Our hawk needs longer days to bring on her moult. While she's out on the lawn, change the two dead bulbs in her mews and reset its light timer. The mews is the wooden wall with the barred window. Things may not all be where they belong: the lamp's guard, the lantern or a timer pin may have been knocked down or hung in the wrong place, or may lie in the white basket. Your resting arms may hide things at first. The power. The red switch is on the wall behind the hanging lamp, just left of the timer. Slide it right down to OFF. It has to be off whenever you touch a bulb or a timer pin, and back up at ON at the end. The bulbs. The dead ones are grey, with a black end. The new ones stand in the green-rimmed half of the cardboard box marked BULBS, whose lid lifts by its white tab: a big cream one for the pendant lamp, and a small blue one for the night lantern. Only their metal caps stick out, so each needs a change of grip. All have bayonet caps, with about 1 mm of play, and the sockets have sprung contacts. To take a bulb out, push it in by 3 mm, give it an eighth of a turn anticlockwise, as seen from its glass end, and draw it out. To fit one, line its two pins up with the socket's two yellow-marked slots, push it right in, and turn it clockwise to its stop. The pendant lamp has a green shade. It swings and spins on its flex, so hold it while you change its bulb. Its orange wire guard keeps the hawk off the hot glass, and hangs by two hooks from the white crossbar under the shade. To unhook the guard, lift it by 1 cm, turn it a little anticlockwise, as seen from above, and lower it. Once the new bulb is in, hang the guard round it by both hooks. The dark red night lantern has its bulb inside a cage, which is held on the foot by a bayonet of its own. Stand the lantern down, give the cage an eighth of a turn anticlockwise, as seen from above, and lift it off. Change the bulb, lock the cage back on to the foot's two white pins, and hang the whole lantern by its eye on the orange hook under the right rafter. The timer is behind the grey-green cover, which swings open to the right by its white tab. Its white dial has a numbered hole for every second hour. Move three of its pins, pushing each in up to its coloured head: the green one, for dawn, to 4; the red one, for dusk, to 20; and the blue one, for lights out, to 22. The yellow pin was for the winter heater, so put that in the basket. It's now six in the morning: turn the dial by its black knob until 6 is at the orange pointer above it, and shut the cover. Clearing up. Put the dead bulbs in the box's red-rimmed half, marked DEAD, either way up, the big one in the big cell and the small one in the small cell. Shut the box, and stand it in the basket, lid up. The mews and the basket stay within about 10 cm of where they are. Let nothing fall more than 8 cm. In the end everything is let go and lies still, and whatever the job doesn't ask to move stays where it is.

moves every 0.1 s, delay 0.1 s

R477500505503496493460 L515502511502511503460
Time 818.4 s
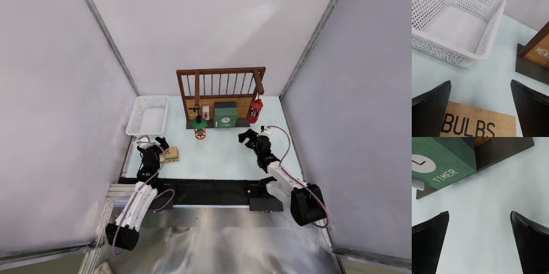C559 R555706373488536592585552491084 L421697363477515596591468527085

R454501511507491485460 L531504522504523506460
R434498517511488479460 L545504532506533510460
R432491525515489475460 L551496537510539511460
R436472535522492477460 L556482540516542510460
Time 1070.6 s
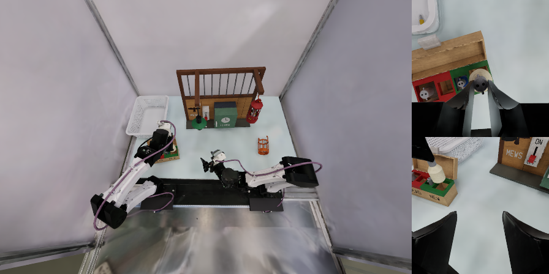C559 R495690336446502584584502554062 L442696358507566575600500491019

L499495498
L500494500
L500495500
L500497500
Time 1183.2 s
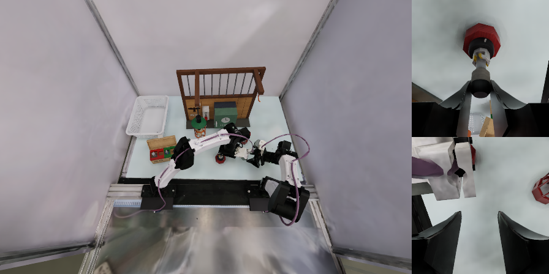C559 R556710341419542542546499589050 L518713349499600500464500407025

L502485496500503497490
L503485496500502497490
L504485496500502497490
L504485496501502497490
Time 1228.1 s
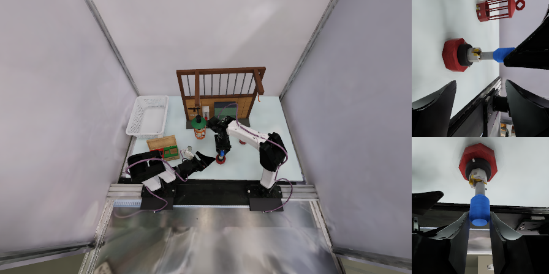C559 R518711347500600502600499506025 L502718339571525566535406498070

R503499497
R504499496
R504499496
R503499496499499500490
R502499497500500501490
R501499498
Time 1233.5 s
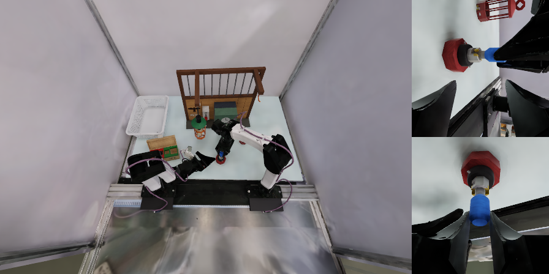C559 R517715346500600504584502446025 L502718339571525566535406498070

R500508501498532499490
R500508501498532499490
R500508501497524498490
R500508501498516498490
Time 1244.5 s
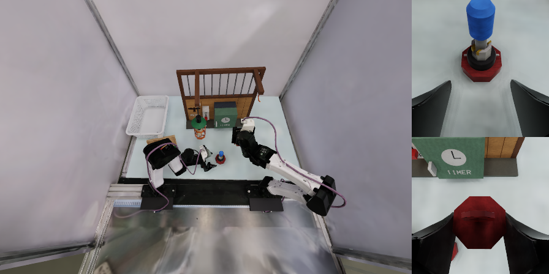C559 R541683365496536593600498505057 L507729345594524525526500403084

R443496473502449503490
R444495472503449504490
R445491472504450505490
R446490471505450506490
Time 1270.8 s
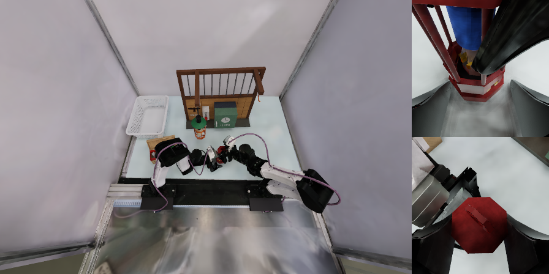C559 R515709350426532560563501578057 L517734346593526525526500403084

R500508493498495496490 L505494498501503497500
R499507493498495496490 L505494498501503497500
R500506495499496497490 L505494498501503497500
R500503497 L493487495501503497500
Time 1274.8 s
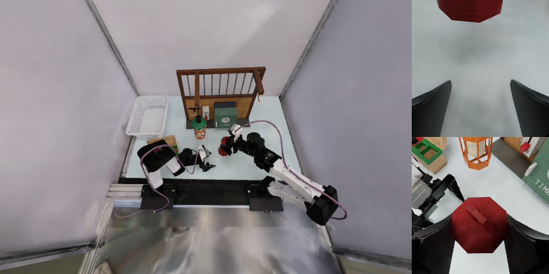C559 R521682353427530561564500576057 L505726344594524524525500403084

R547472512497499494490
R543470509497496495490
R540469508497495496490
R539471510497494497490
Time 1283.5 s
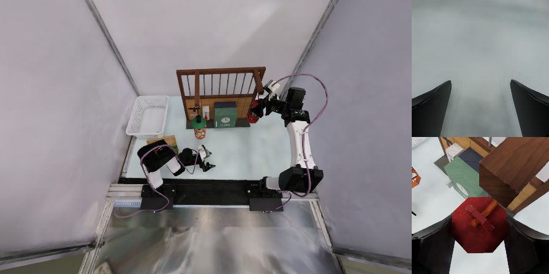C559 R559653388435533569572496570057 L505726344594524524525500403084

R500503500
R500503499
R500503498
R500502498
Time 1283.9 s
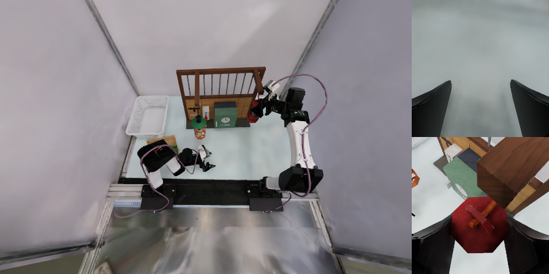C559 R559653389435532569572495570057 L505726344594524524525500403084

R500502498
R500501498
R500501498
R500503500
R499505503
R499507505
R500508507
R500506506
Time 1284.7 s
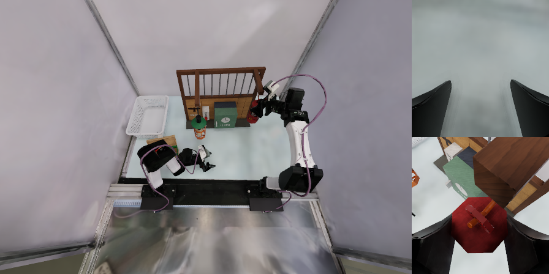C559 R559654389435533569572497570057 L505726344594524524525500403084

R499503505
R499502502
R499502502
R499502502
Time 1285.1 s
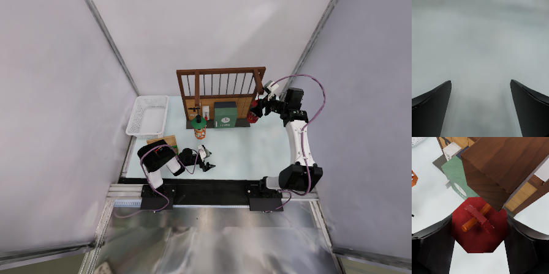C559 R559655390435533569572497570057 L505726344594524524525500403084

R499502502
R499501501
R500501501
hold
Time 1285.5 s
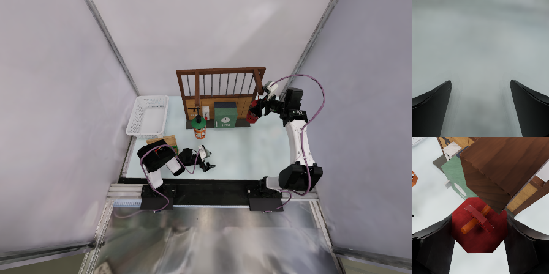C559 R559656391435533568572497570057 L505726344594524524525500403084

hold
R500500500500500500525 L482487503498500505460
R501500500500500500525 L464474506497500511460
R500500500500500500525 L449461508497501515460
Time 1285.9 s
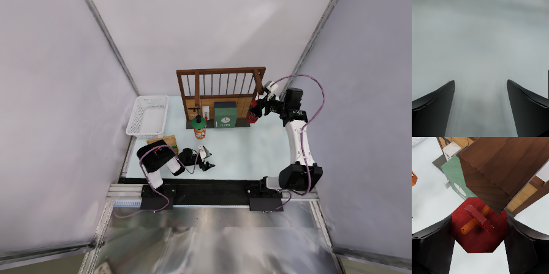C559 R559656391435532569572496570068 L504725344594526523524499403060

L440459510496501519460
R509497490 L436479501490504525460
R518493480 L431496493483505531474
R525492471498501500500 L425496492481505532500
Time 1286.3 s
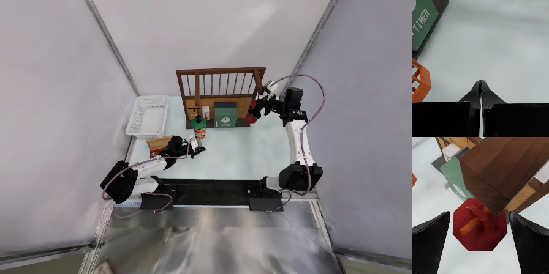C559 R559655391435532569572496570081 L492705353591530529528508404001

R528489463498502499500 L423485493483505530500
R523495456497508498500 L425480498485506529500
R518504453496513498500 L427482500485507528500
R516522451492523498500 L433492504483508528500
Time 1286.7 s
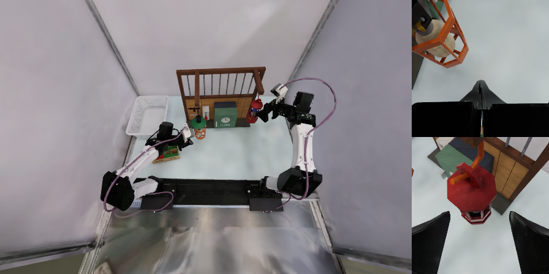C559 R568655383441535572577498564081 L473696361580552529529509405000

R519540452487533498500 L439502506482508527500
R523550456484540498500 L445509510482508526500
R525552460484544497500 L447509518485506526500
R527551462484546497500 L447507527487505526500
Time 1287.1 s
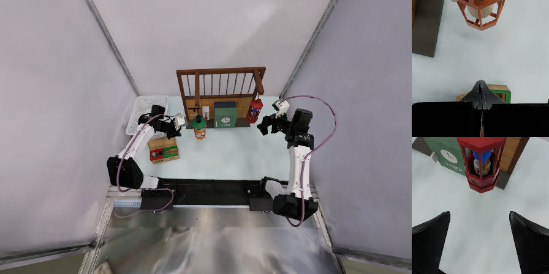C559 R571665367462543582591500542081 L457692372566573521524505403000

R531552462484549497500 L447506532488504527500
R529537474488539497500 L452513526489503524500
R525523484492528498500 L457518518490503521500
R521509494495518498500 L469531501490502514500
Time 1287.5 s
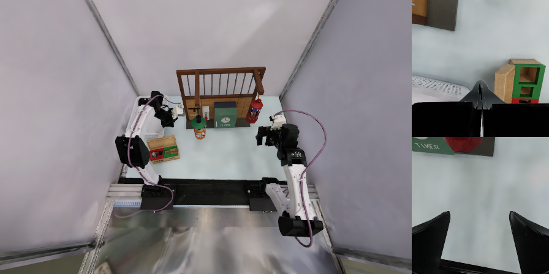C559 R573677357491553584599501510081 L445694388548586516521506402000

R516506497497512499500 L478537493492502509500
R510506497497507499500 L486529489494501505500
R507506497497505499500 L490521489495501503500
R505505497497503499500 L492510493497500502500
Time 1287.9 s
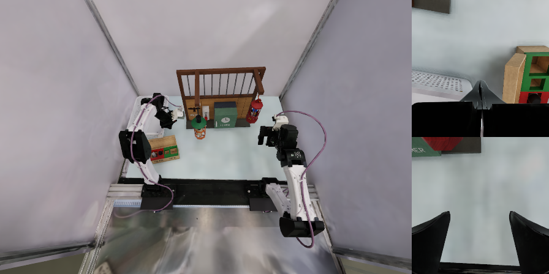C559 R577678357500554584600500500081 L440702388540591510519502402000

R503505497 L493506494
R501503498 L493506492497499501500
L493506491496499501500
L494506492496500501500
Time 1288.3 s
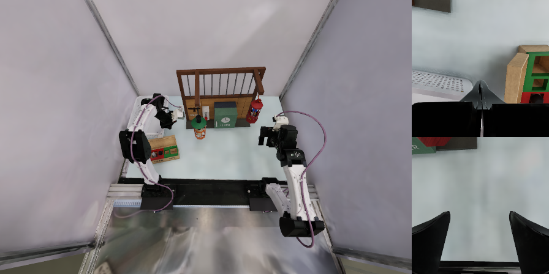C559 R578679356503556583600499497081 L439703388540591510519502402000

L495503493
L498502494
L499502494
L500501495
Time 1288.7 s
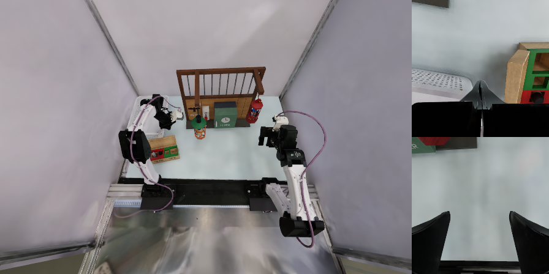C559 R578680356503556583600499497081 L438704388539592509519502402000

L500501497
L500500498
hold
hold
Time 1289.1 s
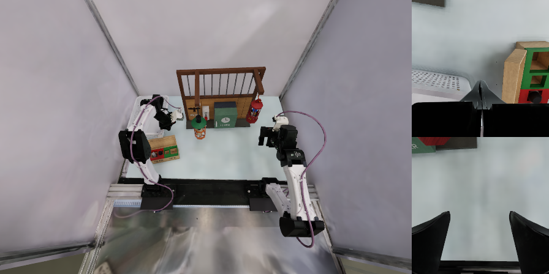C559 R578680356503556583600499497081 L438704387539592508519501402000

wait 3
L501509500
L502518499501499499500
L502526498
L503527501503499499500
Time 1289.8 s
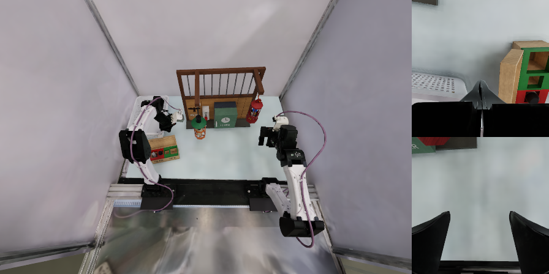C559 R578680356503556583600499497081 L438708385539592504518497402000

L504523506506498499500
L504522509507498498500
L504513510508499498500
L504502512508499498500
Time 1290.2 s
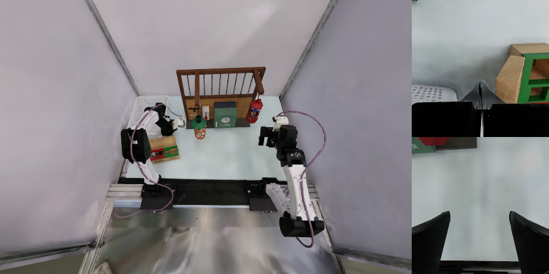C559 R578680356503556583600499497081 L438718382539592502518495402000

L505494504507499498500
L506490496506499498500
L507485491505499499500
L508479489505498499500
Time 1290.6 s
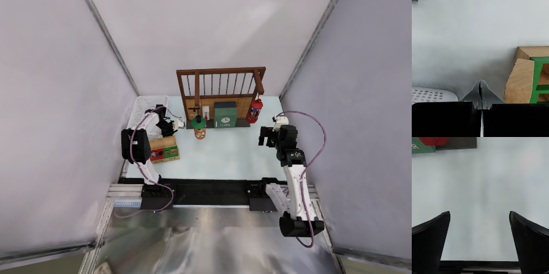C559 R578680356503556583600499497081 L438720382539592505519498402000

L509476488503498499500
L508477485
L509478482
L510479480
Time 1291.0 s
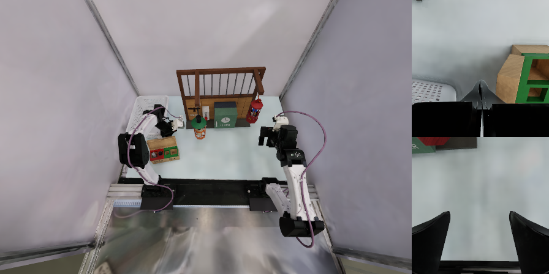C559 R578680356503556583600499497081 L438715380539592509520501402000

L510481476
L510482473
L502485471
L494487471
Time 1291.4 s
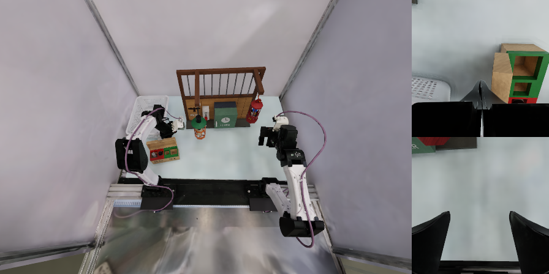C559 R578680356503556583600499497081 L440710375539591510520502402000

L485490472
L479493473
L475495474
L476496474
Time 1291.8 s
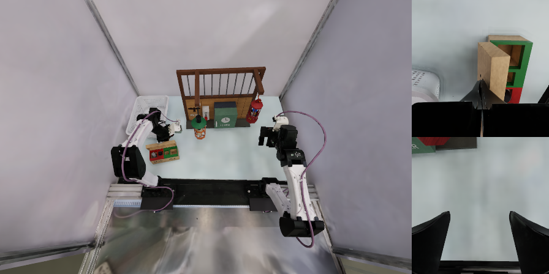C559 R578680356503556583600499497081 L435708368539592510522501402000

L477499472
L478499471500503499500
L479501471500503499500
L480501472500504499500
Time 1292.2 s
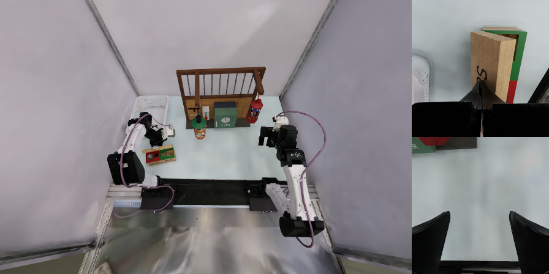C559 R578680356503556583600499497081 L426708361538592510523501403000

L483503473500504499500
L486506473500504499500
L494510476500504499500
L500512480501504499500
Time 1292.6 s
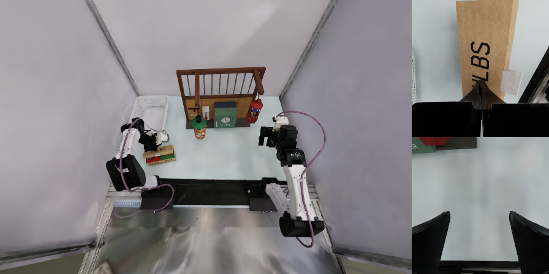C559 R578680356503556583600499497081 L419710354538592509523500403000

L504513486501503499500
L504514491502502499500
L502509499504501499500
L501505502504500500500
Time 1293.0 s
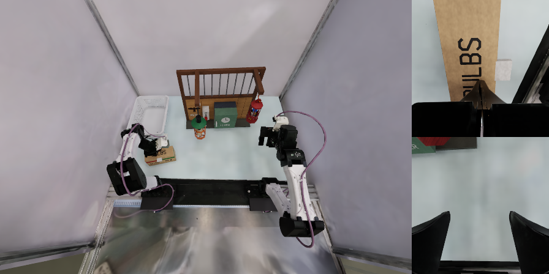C559 R578679356503556583600499497081 L419714348539592507520498402000

L501505502
L502505502
L501495505501500499540
L500486510501500499540
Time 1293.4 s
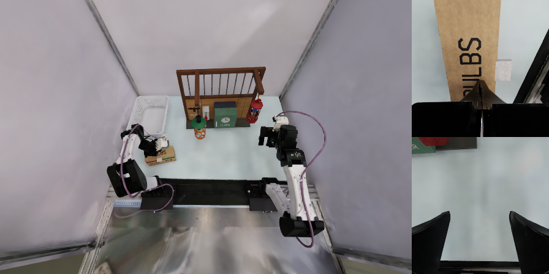C559 R578679356503556583600499497081 L419714348539592508520500402003

L499476514501500499540
L499467515499500499540
L500471512500500499540
L502481505500500499531
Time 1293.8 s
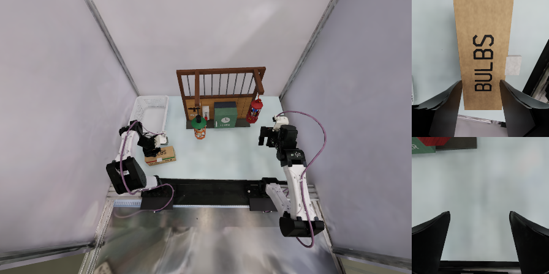C559 R578679356503556583600499497081 L418708354539592511520503402077

L504491497498500499508
L504493497
L503493499
L502493500
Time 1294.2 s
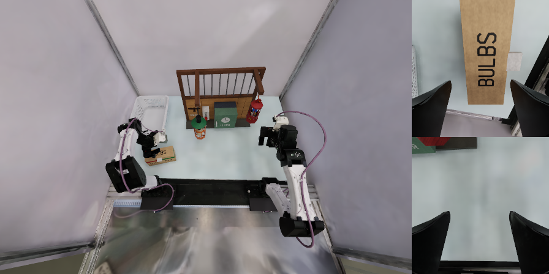C559 R578679356503556583600499497081 L418707353539592509520501402084

L502494502
L501495503
L502497502
L502499501
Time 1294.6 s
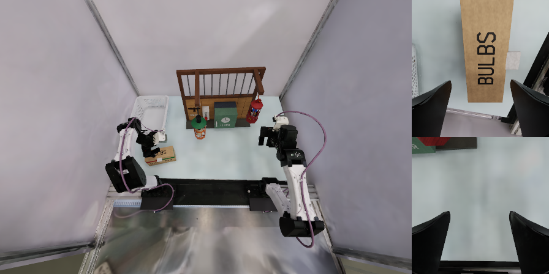C559 R578679356503556583600499497081 L418706353539592509521501402084

hold
hold
hold
hold
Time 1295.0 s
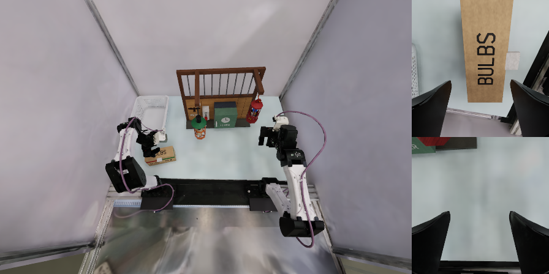C559 R578679356503556583600499497081 L418706353539592509521501402084

L493508497500500502500
L485515493499500505500
L478523490499500508500
L472530487498501511500
L476524490499501510500
L482514496501502508500
L488514500502502506500
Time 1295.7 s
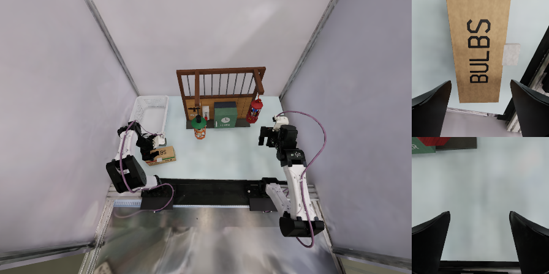C559 R578679356503556583600499497081 L414712350534594506521498402084

L490518499502501504500
L492524498501501504500
L492526498501501503500
L492520500502501503500
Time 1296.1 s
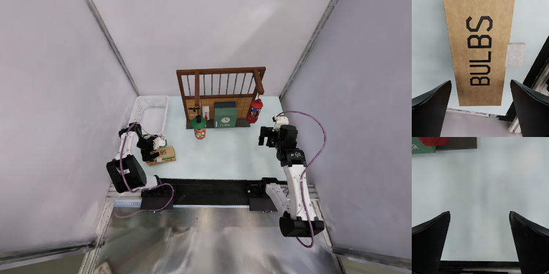C559 R578679356503556583600499497081 L413715350533594506520499402084

L492520500502501503500
L492519500501500503500
L492520499
L492516499
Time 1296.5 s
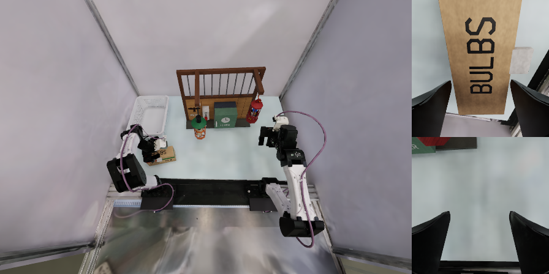C559 R578679356503556583600499497081 L413719350532594507520500402084

L493515498
L493515498
L493517496
L493518496
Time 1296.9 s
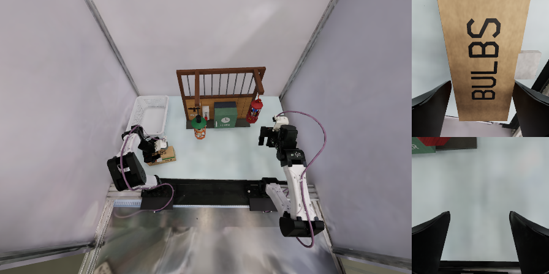C559 R578679356503556583600499497081 L413722351532594507520500402084

L493515497
L493512497
L493509497
L493508496
